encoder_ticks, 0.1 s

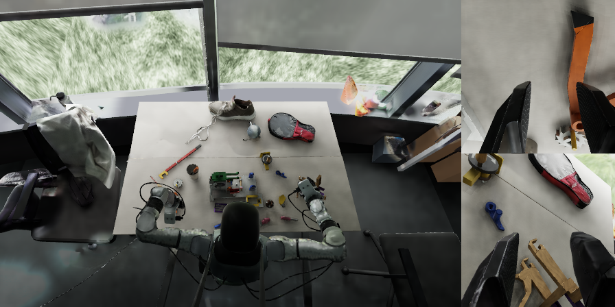R joints -28 -111 58 -12 68 -21 -2, 311 -288 153, 88 18 -44, 39 -79 47, 41. L joints -37 103 -44 -7 63 -63 -10, 174 279 54, 7 -10 -99, 1 99 -10, 36. Camera -92 37 1154, 46 1 -89, 7 -100 2
1727,789,2712,1914,2825,1808,2026,41,1627,3224,1545,1965,2759,1331,1937,36

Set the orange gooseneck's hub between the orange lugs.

1727,789,2712,1914,2825,1808,2026,40,1623,3220,1547,1977,2783,1334,1931,37
